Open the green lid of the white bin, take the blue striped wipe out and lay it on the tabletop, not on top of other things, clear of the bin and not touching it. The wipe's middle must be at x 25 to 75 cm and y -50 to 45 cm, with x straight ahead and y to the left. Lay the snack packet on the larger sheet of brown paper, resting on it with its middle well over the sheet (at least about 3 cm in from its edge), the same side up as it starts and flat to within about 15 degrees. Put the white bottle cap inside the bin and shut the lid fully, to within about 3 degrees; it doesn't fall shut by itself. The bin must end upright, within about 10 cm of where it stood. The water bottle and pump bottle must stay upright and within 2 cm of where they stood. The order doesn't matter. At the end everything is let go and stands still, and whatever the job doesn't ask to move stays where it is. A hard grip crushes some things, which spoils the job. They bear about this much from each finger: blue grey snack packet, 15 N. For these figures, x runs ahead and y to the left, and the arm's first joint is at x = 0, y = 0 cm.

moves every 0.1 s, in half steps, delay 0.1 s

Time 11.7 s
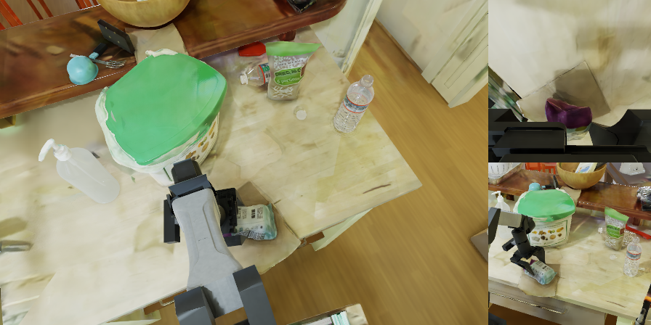C564 R502684300525596509490494599074

R503498506
R500496506
R497494506
R495494506
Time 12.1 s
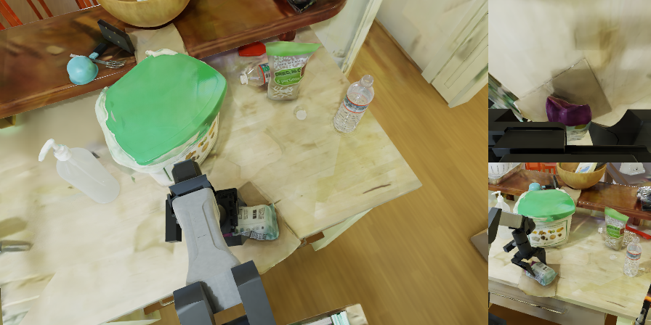C564 R503685300528596509491494599074

R495494506
R495494506
R497496503
hold
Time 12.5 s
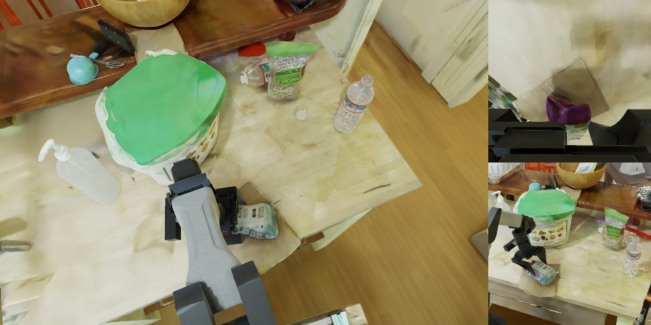C564 R502684301527596510491492599074

R498502496
R498502496
R498502496
R498502496
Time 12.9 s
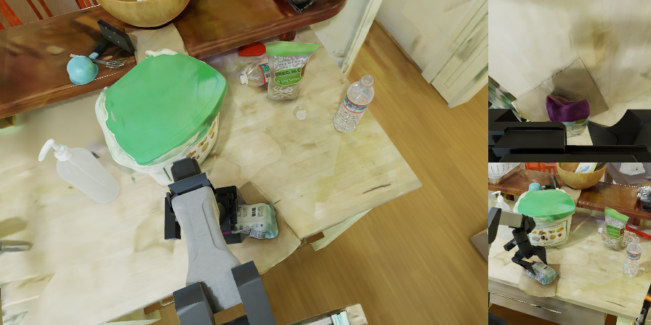C564 R502684301527596510491492599074

R498502496
R498502496
R500500497
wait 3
R498476496497498503500
R496452496499498504500
R492440500503502517500
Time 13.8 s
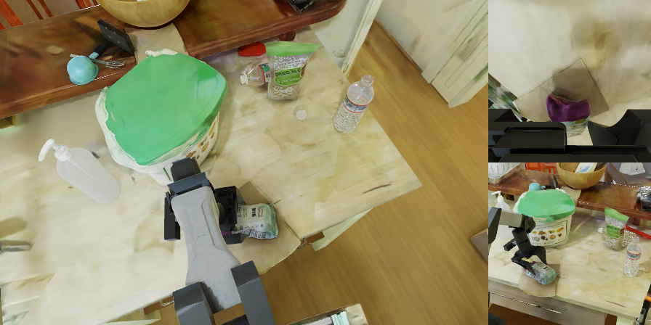C564 R502683301528596509491493599074

R489434503509506528500
R489434506517510540500
R488434510523514549500
R485438522526516557500
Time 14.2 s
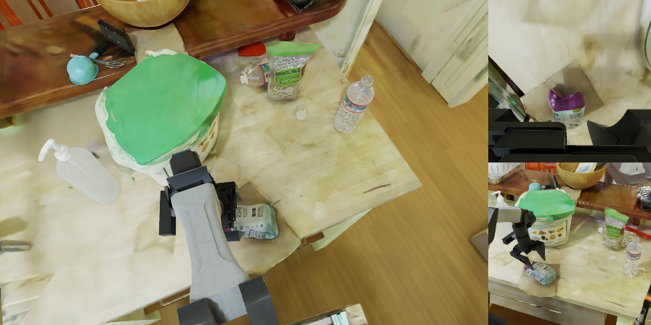C564 R500677301517598510494491599074

R477444530529518563500
R468448544534520572477
R462446555538522579477
R460444564544524585464
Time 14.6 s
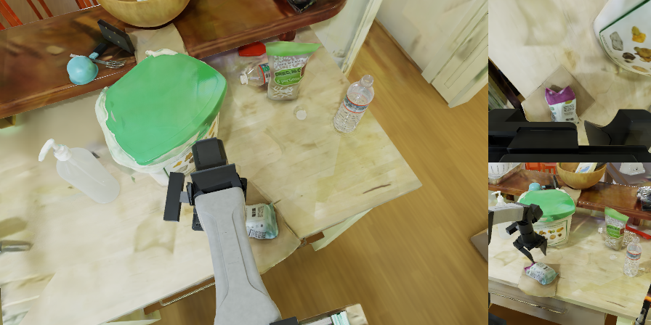C564 R499670304492598519509482598051

R458444568544524588484
R456446568544522588465
R454442572545522589487
R457436575548522589489
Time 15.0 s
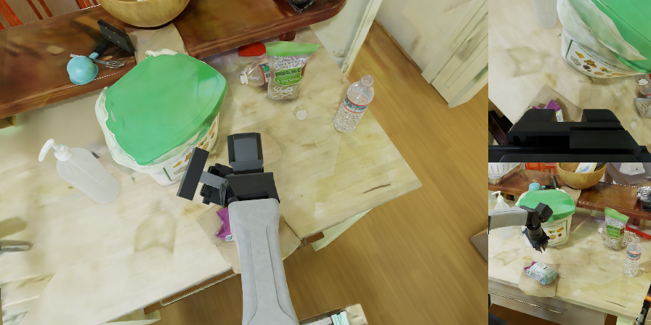C564 R496666312460584537532475591006

R459428576551524589500
R462422579552524587500
R463416578555524587500
R466420572554522586500
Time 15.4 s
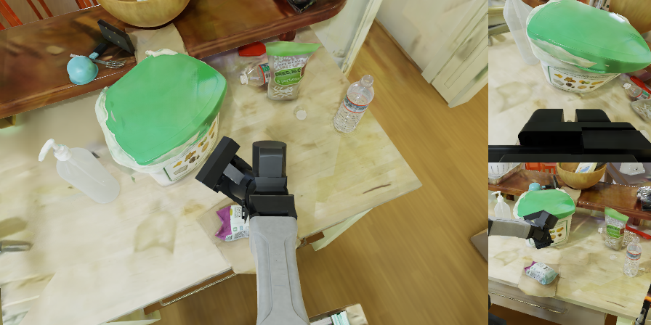C564 R491665321439556556556480581000

R467428565551522583500
R469446556542520575500
R472466545535518568500
R477470528529514554500
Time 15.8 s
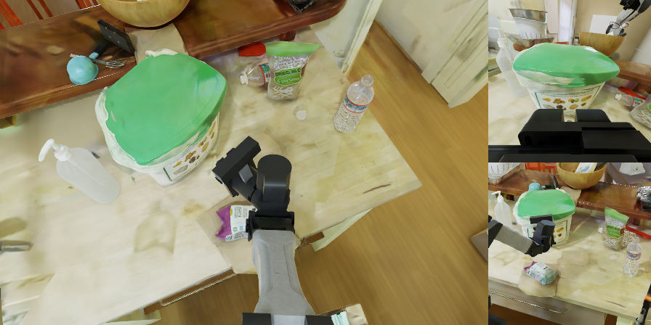C564 R485663329433523571571492570000

R485462519527510539500
R490448510526506525500
R497452506522506515500
R501468499514504508500
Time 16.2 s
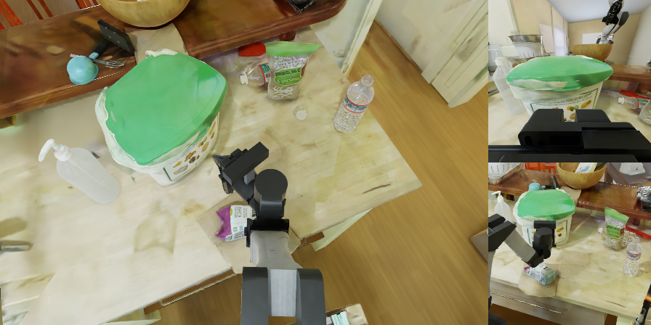C564 R482662333433505574574501567000

R504486496509504505500
R503494494506504503500
R504496493504504501500
R503500494
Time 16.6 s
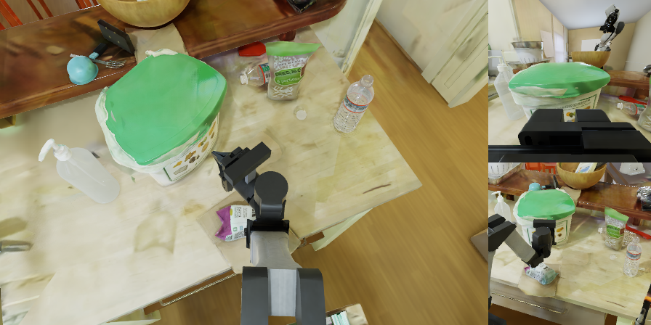C564 R482659333434501575575500566000

R501498496
R501494499
R500494500
R500496500
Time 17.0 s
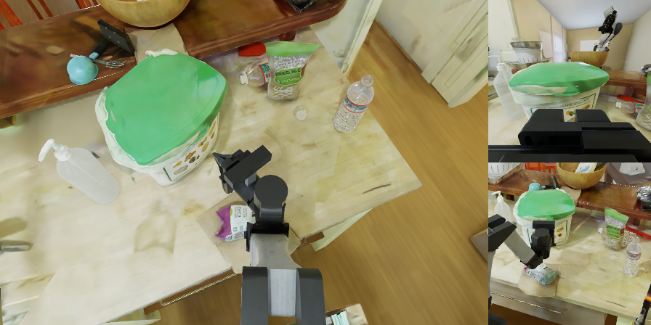C564 R483660333435500576576500565000

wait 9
R486500515
R476502529497502500500
R465496544
R462492555497502500500
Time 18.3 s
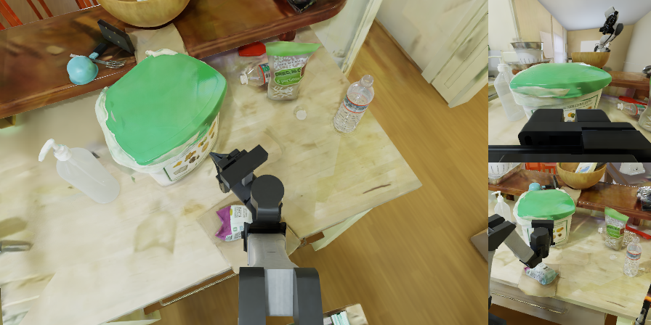C564 R480659333434499575575499566000

R478486547494502500500
R490484534490504499500
R502472521487504499500
R505456513487504499500
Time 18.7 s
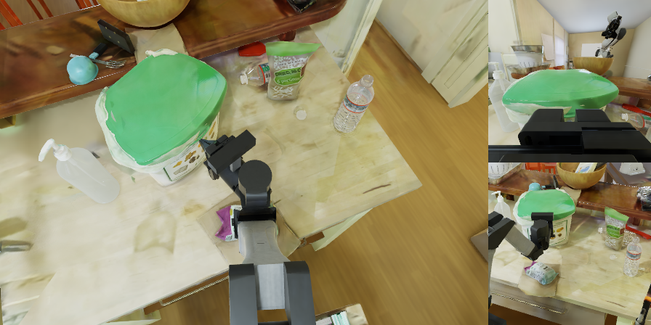C564 R475654339434498575575498566000

R503416508493502499500
R502382510
R495350517507502504500
R491334522512502508500
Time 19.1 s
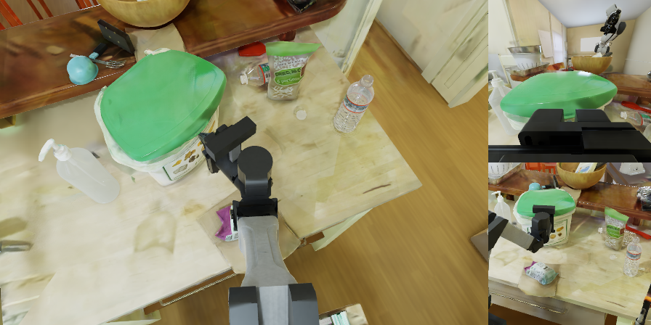C564 R475646339434503575576501566000

R478338526512502511500
R468348531509502511500
R457358537507502512500
R452364543506502514500
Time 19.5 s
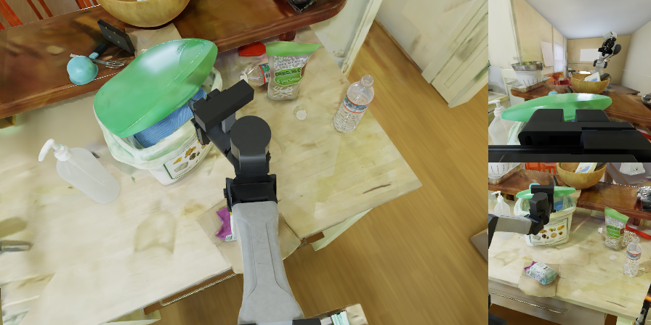C564 R472621344435492575576498565000

R441378554506502514500
R433402569502504513500
R429438576498504511500
R432456576496504510500
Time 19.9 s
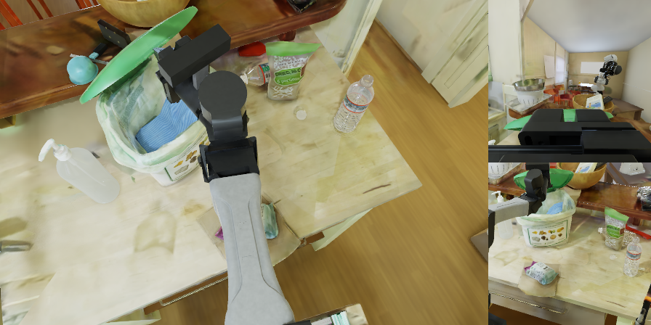C564 R461596351435479573575495566000

R441472568495504509500
R448480561496502507500
R462488549495502506500
R470490541496502504500
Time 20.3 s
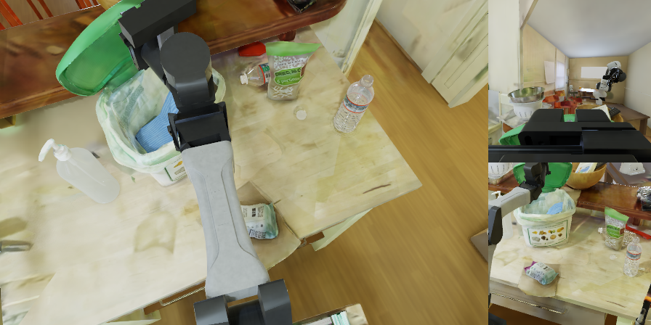C564 R450587359435473571575496566000

R485500530494504503500
R496504521494504503500
R502508515494504503500
R502508515496504502500
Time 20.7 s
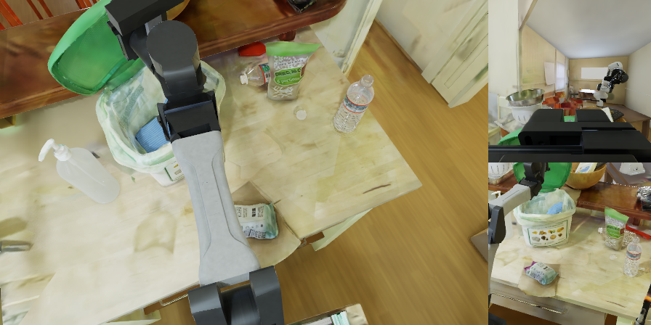C564 R447586362436473572575497566000

R502508515
R502508515
R503508514
R503508511
